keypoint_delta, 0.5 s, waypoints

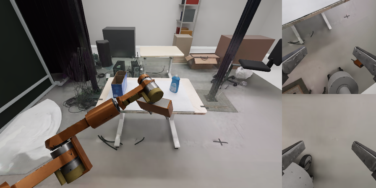R 412 982 85, -3 98 22, 100 3 1, 84. L 97 474 454, 30 91 29, 86 -12 -50, 84. Base. Camera 726, 0 60 80, 100 -1 0

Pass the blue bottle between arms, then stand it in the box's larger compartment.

R500501499500499500500499500 L510416505482510519479488516 B500500501
